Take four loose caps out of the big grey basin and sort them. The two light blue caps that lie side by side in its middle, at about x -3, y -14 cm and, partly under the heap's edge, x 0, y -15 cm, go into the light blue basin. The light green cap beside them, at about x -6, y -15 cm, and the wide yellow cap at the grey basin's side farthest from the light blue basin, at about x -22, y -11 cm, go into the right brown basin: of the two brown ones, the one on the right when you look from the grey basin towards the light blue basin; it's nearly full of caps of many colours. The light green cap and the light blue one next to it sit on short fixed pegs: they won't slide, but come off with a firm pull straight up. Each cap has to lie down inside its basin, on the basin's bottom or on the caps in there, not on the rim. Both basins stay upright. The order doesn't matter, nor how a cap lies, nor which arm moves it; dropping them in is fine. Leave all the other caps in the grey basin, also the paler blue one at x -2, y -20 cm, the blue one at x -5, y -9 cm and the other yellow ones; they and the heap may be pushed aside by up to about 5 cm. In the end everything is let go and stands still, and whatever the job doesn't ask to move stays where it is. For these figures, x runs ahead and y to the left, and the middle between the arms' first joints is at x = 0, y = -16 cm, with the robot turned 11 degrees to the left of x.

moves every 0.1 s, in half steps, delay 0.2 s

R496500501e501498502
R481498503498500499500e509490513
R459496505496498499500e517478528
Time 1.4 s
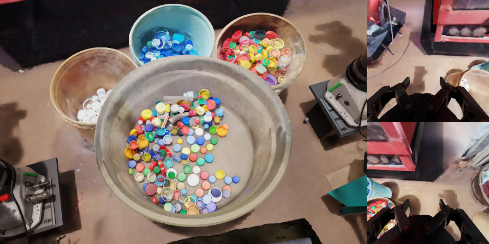C565 R651626474486588546595500530089e684577326 L323626371483588545595502532089e390576235

R436494507495498496500e523464544
R417492506493498496500e526458557
R398492501493496496500e525452569
R377494495493496496500e522448581
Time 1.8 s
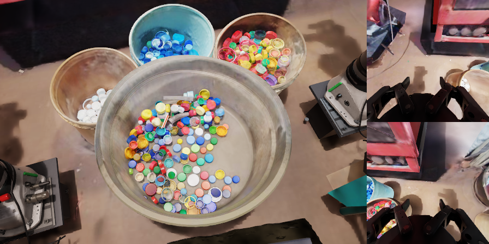C565 R641626475486589543595499531089e687572332 L323626371483588545595502532089e390576235

R357496484493494494500e513446589
R339500466494494492500e501446596
R325502448495492495500e487448600
R315506425497490495500e475452599
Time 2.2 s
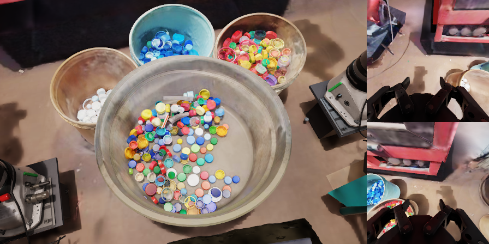C565 R613625472487591538593498536089e691562348 L323626371483588545595502532089e390576235

R310514398499490496500e460458593
R312520370499490496500e443464586
R320526341499488498500e430470574
R336530318501486498500e424478560
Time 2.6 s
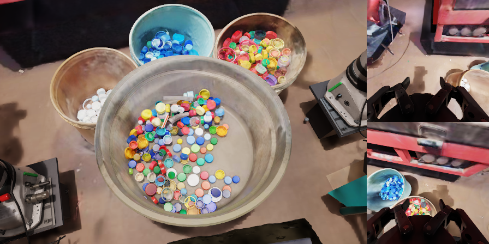C565 R574627453487593536590496544089e685553367 L323626371483588545595502532089e390576235

R358536299500486500500e417484546
R382542285498488501500e415492531
R408544282498488501500e415498516
R434544285498488501500e418502503
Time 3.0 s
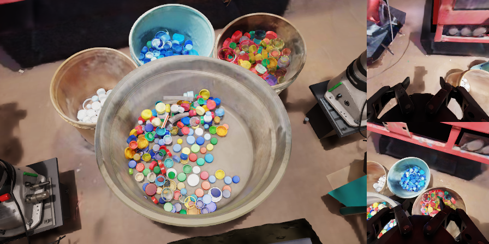C565 R541635412483593533584496554089e669549379 L323626371483588545595502532089e390576235

R457542293498490501500e425506492
R478538316498492501500e437508487
R492534340498492501500e447510483
R502530372498494499500e459510483
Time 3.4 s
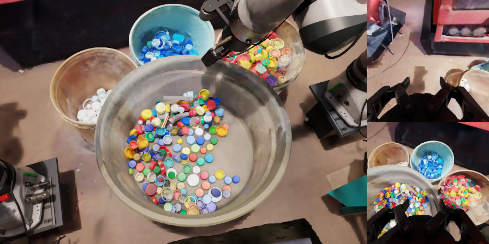C565 R528644366479594528579499561089e654549379 L323626371483588545595502532089e390576235

R504520410498496499500e471508486
R504510449e484504491
R500502484e495502496
hold
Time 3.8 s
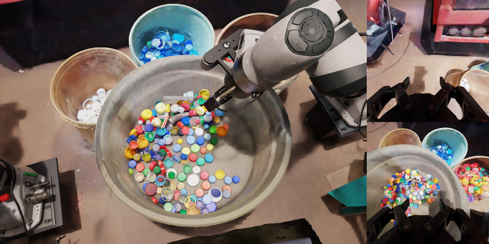C565 R529650341478594526576500565089e646551376 L323626371483588545595502532089e390576235

hold
hold
hold
R483524495500500500460
R466548489500500500460
